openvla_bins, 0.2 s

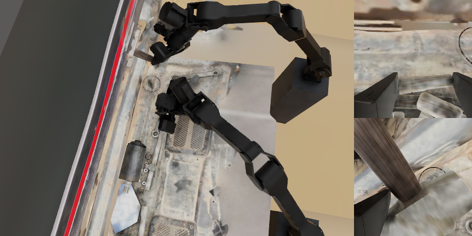R -61 -206 967, -61 47 64, 46 -45 76, 70. L -63 -43 1012, -67 -5 74, 24 -96 15, 48. Camera 1036, 0 -27 -96

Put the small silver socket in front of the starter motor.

128 128 128 128 128 128 148 130 131 114 128 128 128 124
